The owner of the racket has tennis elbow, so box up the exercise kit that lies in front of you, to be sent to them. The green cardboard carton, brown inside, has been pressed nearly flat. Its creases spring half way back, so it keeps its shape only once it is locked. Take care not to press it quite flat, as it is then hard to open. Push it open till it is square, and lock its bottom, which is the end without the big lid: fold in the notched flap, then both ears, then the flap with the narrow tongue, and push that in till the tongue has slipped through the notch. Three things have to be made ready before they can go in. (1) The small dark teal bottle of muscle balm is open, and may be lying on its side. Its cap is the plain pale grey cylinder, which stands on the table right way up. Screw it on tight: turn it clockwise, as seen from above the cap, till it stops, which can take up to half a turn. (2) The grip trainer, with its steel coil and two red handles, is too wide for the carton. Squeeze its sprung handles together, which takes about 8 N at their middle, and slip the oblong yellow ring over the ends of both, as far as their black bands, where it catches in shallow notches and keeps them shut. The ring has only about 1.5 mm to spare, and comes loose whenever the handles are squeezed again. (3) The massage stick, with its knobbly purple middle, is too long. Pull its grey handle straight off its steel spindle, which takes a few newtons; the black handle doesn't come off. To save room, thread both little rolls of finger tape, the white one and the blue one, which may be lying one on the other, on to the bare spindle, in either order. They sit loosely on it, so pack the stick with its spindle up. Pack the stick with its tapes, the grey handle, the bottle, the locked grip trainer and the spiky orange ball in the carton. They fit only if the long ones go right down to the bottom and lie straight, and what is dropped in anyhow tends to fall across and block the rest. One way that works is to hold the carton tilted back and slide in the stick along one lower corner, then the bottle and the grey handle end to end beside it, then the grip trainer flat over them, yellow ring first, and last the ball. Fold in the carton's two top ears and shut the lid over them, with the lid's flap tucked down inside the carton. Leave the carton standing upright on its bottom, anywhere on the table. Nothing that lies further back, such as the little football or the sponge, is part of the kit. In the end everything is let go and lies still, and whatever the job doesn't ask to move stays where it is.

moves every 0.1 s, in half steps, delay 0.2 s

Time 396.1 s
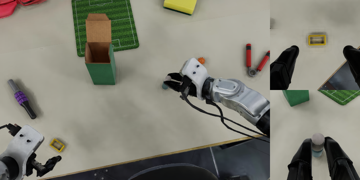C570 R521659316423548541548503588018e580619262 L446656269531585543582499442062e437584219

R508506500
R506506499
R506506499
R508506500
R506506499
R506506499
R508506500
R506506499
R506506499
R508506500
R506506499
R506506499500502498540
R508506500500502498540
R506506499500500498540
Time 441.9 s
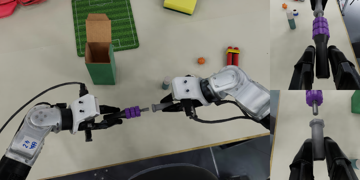C570 R516648293424563487483500599016e580616264 L490648287591539516519497402016e436623236

L500506498
L500506498
L500504498
hold
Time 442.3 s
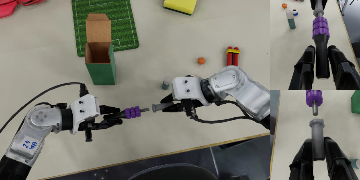C570 R517648293423563487484500599016e580616264 L490648287591539516519497402016e436623236

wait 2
R516500503
R529500506
R535512509500514502490 L496498497497498483490
R531522506499528504490 L495496495494494468490
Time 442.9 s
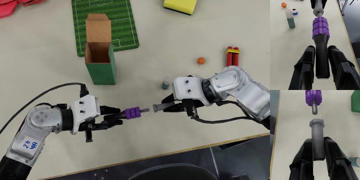C570 R519649293424563488484500599016e581616262 L490648287591539516519497402016e436624236

R528528505501536506490 L492488499494492454490
R524524504503536507490 L492480500497490453490
R523524508503538507490 L489480502497490451490
R523524508503538507490 L488480500497490453490
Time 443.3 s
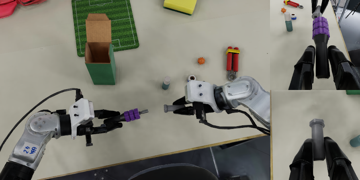C570 R525654293422563499501503600016e585615257 L490649285596524517520488403016e437628234

R523524508503538507490 L488480500497490453490
R525526507503538505490 L488482500496490455490
R515514507504524503490 L489486502498494469490
R509516506504516503490 L491492502499496484490
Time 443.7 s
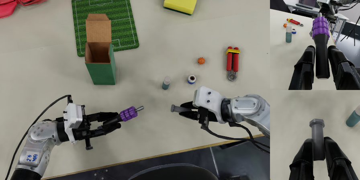C570 R531661294424561521529503596016e588614250 L489647284597493523521478405016e440634231

R507520505502514502490 L494496501
R510528500500514502490 L498496500
R510526500500512500490
R507518497500506500490
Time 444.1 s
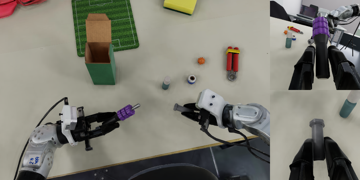C570 R532664295425559529538503592016e589615248 L489646285596488525521476405016e441636231

R505518497
R503520496
R501524494
R501522496
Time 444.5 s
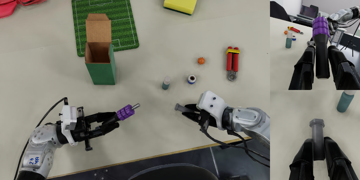C570 R533666295426559532541502591016e589616247 L488646285596487525521476405016e441636230

R501518496
R501514496
R501510496
R499506496
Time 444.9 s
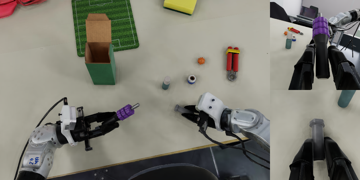C570 R533669295426559533542502591016e588618247 L488645285596486525521476405016e441636230

R499504496
R499504496
R499504494
R499504494
R499504496
R499506496
R499506494
R499506494
R499506494
R499506494
R499506494
R499506494
R499504496
hold
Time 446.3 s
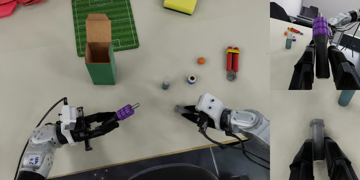C570 R533669295426559532541502591016e588619247 L488645285596486525521476405016e441636230

hold
hold
R500500498500500500532
R500500498500500500532
R500500500500500500523
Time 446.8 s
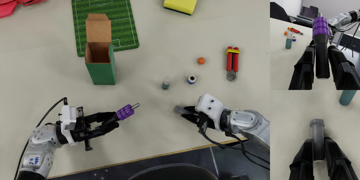C570 R533669295426559532541502591022e588619247 L488645285596486525521476405016e441636230

R500500500500500500505
hold
hold
hold
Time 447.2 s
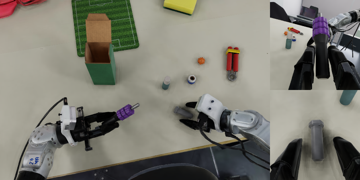C570 R533669295426559532541502591045e588617247 L488645285596486525521476405016e441636230

R503462507498500498500
R506424511499498496500
R516410534494496489500
R520414555492494486500
R534442567490496480500
R545470561486498477500
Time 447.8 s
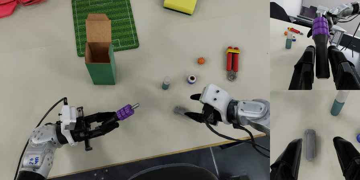C570 R535658299428563529538500593045e589610249 L488645285596486525521476405016e441636230

R547494552486498475500
R537506529489502484500
R534512527490502486500
R525510527492500486500
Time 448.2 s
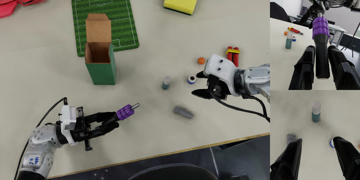C570 R539650309434572523534501594045e585610258 L488645285596486525521476405016e441636230

R524508533496500487500
R526510525496502487500
R521508520498502491500
R516502521499500494500
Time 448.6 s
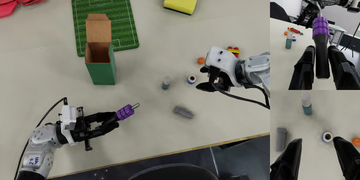C570 R543653314440578519533503594045e582611263 L488645285596486525521476405016e441636230

R513500519499500494500
R512500521499500494500
R513500519499500494500
R511498516
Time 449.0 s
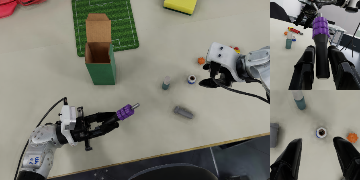C570 R545654316442580517532503595045e580612265 L488645285596486525521476405016e441636230

R508496510
R503496507
R499494504
R501494504
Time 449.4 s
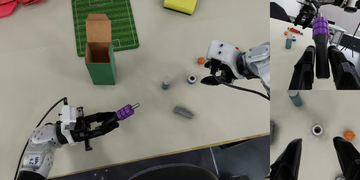C570 R546654318444581516532503595045e578613267 L488645285596486525521476405016e441636230

R501492504
R501492504
R501492506
R501492506
R501492504
R501492504
R501494504
R501494506
R501492506
R501494504
R501492504
R501492504
R501492504
R501492506
R501492506
R501494504
R501494504
R501492506
R501492504
R501494504
R501492504
R492512509
R485528514504500499500
R485536514
R492530513
R496518511
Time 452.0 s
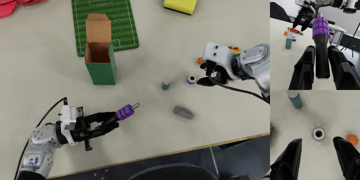C570 R544658318444581516531503595045e577614267 L488645285596486525521476405016e441636230

R496514509
R499514508
R497514507
R497512507
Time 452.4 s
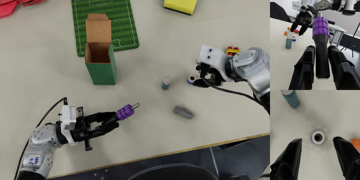C570 R542662319444581516531502595045e576617268 L488645285596486525521476405016e441636230

R497510507
R497512507
R499508506
R501502506
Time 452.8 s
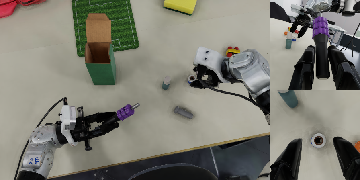C570 R541665320444581516531502595045e575618269 L488645285596486525521476405016e441636230

R501498504
R501498504
R499496504
R499496504
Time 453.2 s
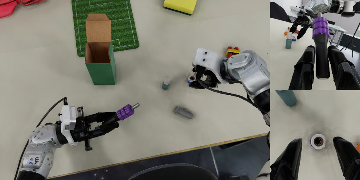C570 R541666320444581517531502595045e574619269 L488645285596486525521476405016e441636230

R499496504
R499496504
R499496504
R499496504
R499496504
R499496504
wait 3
R500500500500500500489
R500504500500500500489
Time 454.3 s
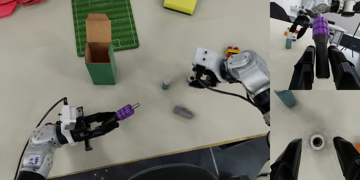C570 R541666320444581517531501595045e574619269 L488645285596486525521476405016e441636230

R500502500500500500494
hold
hold
hold
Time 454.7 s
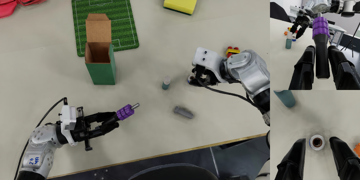C570 R541666321444581517531502595035e574619269 L488645285596486525521476405016e441636230

R502500500500500500465
R502500500500500500465
R500500500500500500480
R500500500500500498481
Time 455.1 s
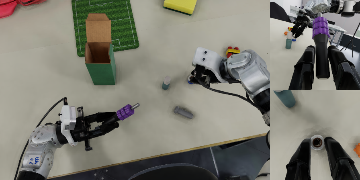C570 R541666321444581517532501595021e574619269 L488645285596486525521476405016e441636230

R500500500500500500481
hold
hold
hold
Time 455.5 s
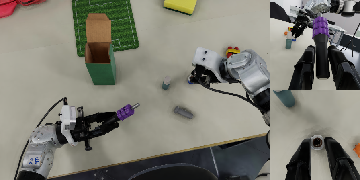C570 R541666321445581517531501595021e574618269 L488645285596486525521476405016e441636230

hold
R491464492499498508490
R485428485499494516490
R466420473496490530490
R453432469495486538490
R448446464494484542490
R452450463494484544490
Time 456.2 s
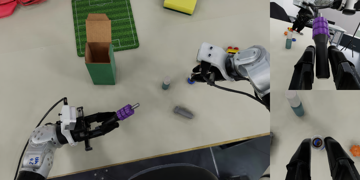C570 R537656317434574513527507596021e577616267 L488645285596486525521476405016e441636230

R452450463494484544490
R454448465496484544490
R454446465496484544490
R452446463496484544490
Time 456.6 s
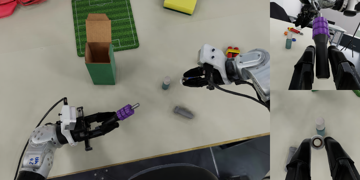C570 R530649311418557504515516597021e578617265 L488645285596486525521476405016e441636230

R452446463496484544490
R452446461495484546490
R454446463495484546490
R456446461494484544490
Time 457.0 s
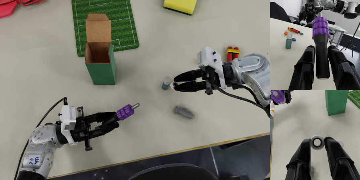C570 R522642304406535494502522598021e578620264 L488645285596486525521476405016e441636230

R458446462494484544490
R458446462494484544490
R461462468496488534490
R470478476498492522490
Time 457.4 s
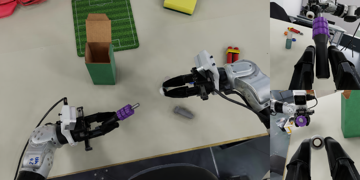C570 R514634298402510484487524596021e577624263 L488645285596486525521476405016e441636230

R477488483499496514490
R480492486500496512490
R482494486498496510490
R484494487498498510490
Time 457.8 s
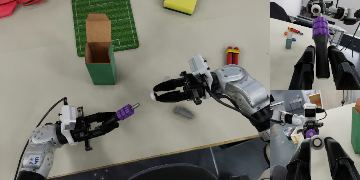C570 R510632295402501481482523595021e576627263 L488645285596486525521476405016e441636230

R484496487499498508490
R484496487499496508490
R488496490499496506490
R494496491
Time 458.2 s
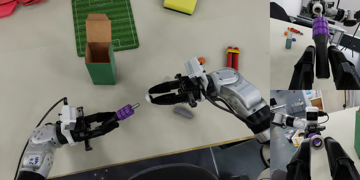C570 R508632294402497480480523595021e575629263 L488645285596486525521476405016e441636230

R497496493
R497496493
R499498496
R499496496
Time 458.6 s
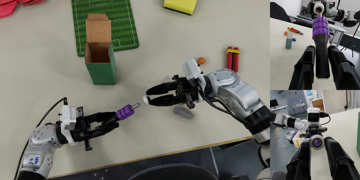C570 R507631293402495479479523595021e574630263 L488645285596486525521476405016e441636230

R499498496
R499498496
R499498496
R499498496
R499498496
R499498496
R499498496
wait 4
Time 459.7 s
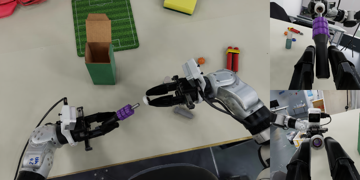C570 R506631293402495479478523595021e574630263 L488645285596486525521476405016e441636230

R494502499
R490504498
R486508497
R486508497
R490508498
R496504499
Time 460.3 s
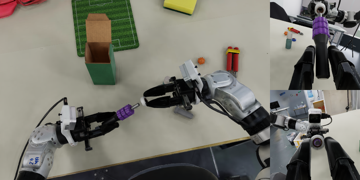C570 R505632292403493479478523595021e574630263 L488645285596486525521476405016e441636230

hold
hold
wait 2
R502504502
R504504503503502496490
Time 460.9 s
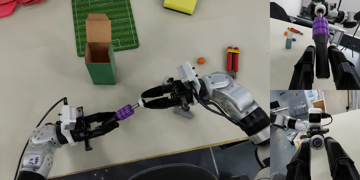C570 R504632292403494478478523595021e573631263 L488645285596486525521476405016e441636230

R504504503
hold
hold
hold
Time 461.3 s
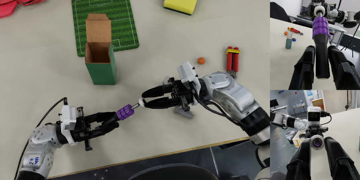C570 R504633292402495479478523595021e573631263 L488645285596486525521476405016e441636230

R493504497
R485508493
R487506493
R487508493
R487508495498498500490
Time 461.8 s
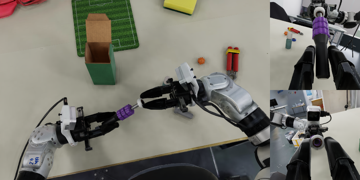C570 R503634291402496479479522595021e573631263 L488645285596486525521476405016e441636230

R485508493
R487508495
R487508495
R485508495
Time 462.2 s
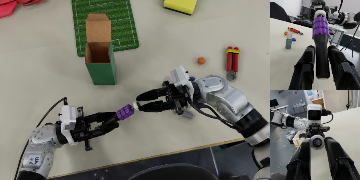C570 R501635291402496479479523595021e572632263 L488645285596486525521476405016e441636230

R489504496
R493502497
R496500497
hold
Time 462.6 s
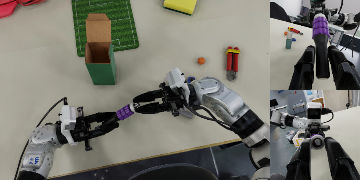C570 R499636290402496479479523595021e571633263 L488645285596486525521476405016e441636230

hold
R498498500500498502527
R498498500500498502527
R498500500500498500520
hold
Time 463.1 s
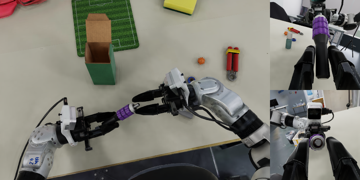C570 R499636290402495478478523595042e571633263 L488645285596486525521476405016e441636230

hold
hold
hold
R524488511500500498500
R551478522501502494500
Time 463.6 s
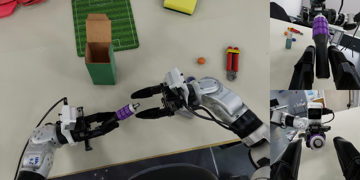C570 R498636290403495478478523595046e572632263 L488645285596486525521476405016e441636230

R569468531501504492500
R547472523
R546494527503504486500
R552516536505508472500
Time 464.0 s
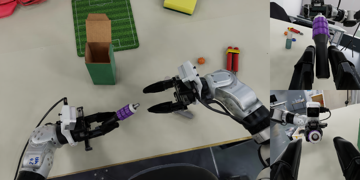C570 R508633293402501479480523595046e575628263 L488645285596486525521476405016e441636230

R545518531507508475500
R543526530505508472500
R549532534506508467500
R561540542510512457500
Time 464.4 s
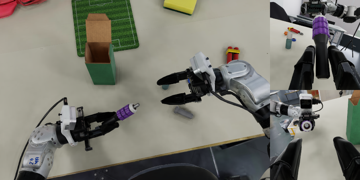C570 R515635298403515482485522596046e577623264 L488645285596486525521476405016e441636230

R563544542510512455500
R565546543508512455500
R565544543508514455500
R569546543508514455500
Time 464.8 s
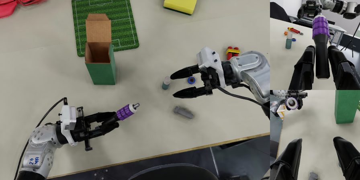C570 R523641304408537488495518598046e578619265 L488645285596486525521476405016e441636230

R570544542510514455500
R566540541510512457500
R558536535509510463500
R549528530508508469500
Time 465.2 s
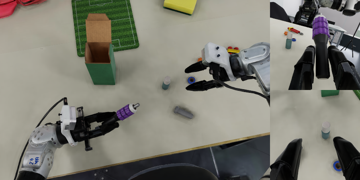C570 R535649312422563498506511599046e577616267 L488645285596486525521476405016e441636230

R531520518504506480500
R526514515503506484500
R526512515503506486500
R526512515505506485500
